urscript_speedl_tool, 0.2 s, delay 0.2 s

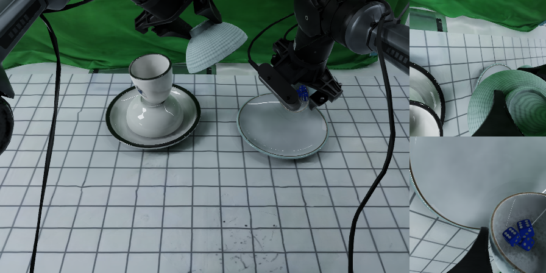R 187 425 504, 12 93 34, -62 -20 76, 72. L -1 295 515, 60 70 39, 79 -60 -14, 49. Camera 505, 1 74 67, 100 -1 0

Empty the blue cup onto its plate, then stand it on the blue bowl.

speedl(in_tool([0.014, -0.007, 0.023, -0.01, -0.42, -0.11]), a=5) # right
rq_move(173) # right
speedl(in_tool([0.000, 0.000, 0.000, 0.00, 0.00, 0.00]), a=5) # left
rq_move(237) # left
